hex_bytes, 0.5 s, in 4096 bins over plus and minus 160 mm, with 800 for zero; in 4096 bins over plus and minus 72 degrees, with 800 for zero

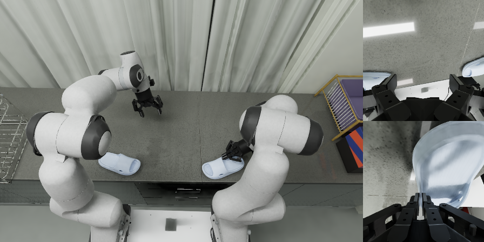R 250 1128 452, -72 67 -19, 23 -3 -97, 5. L -140 959 611, 24 90 -37, 97 -26 1, 85. Camera 1182, 1 86 51, 100 -1 0

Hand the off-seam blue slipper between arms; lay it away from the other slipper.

8027FC805800800800FFF8008008008007FD80000B
